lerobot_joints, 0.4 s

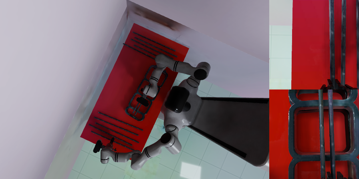R joints 76 112 -129 -88 -116 -98 184, 232 2 73, 0 0 -100, 100 -10 0, 18. L joints -29 -74 88 39 122 85 -158, 313 515 37, 1 0 -100, 2 -100 0, 11. Camera 302 68 1326, 2 -4 -100, -91 -42 0
{"right_j1.pos": 75.8, "right_j2.pos": 111.6, "right_j3.pos": -129.4, "right_j4.pos": -87.8, "right_j5.pos": -115.7, "right_j6.pos": -98.1, "right_j7.pos": 184.3, "right_grip.pos": 28, "left_j1.pos": -28.7, "left_j2.pos": -73.9, "left_j3.pos": 88.2, "left_j4.pos": 39.1, "left_j5.pos": 121.8, "left_j6.pos": 85.2, "left_j7.pos": -157.8, "left_grip.pos": 17}

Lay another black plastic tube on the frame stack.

{"right_j1.pos": 66.2, "right_j2.pos": 99.5, "right_j3.pos": -124.4, "right_j4.pos": -99.5, "right_j5.pos": -112.1, "right_j6.pos": -103.4, "right_j7.pos": 191.2, "right_grip.pos": 28, "left_j1.pos": -21.4, "left_j2.pos": -68.8, "left_j3.pos": 85.4, "left_j4.pos": 70.8, "left_j5.pos": 116.4, "left_j6.pos": 101.0, "left_j7.pos": -167.7, "left_grip.pos": 0}
